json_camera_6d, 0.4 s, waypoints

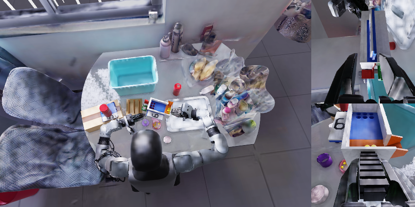R 106 48 955, -90 -8 44, 27 -88 39, 22. L -66 68 927, 93 -30 23, -12 33 94, 31. Camera 1068, -1 -37 -93
{"right": {"position": [0.106, 0.048, 0.955], "rotation": [-0.354, -0.464, -0.812, 0.268, -0.882, 0.387], "gripper": 0.022}, "left": {"position": [-0.066, 0.068, 0.927], "rotation": [0.356, 0.894, -0.273, -0.120, 0.333, 0.935], "gripper": 0.031}}

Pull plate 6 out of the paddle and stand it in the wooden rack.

{"right": {"position": [0.104, 0.042, 0.949], "rotation": [-0.338, -0.448, -0.827, 0.265, -0.889, 0.373], "gripper": 0.000}, "left": {"position": [-0.067, 0.071, 0.932], "rotation": [0.361, 0.888, -0.284, -0.131, 0.350, 0.928], "gripper": 0.032}}
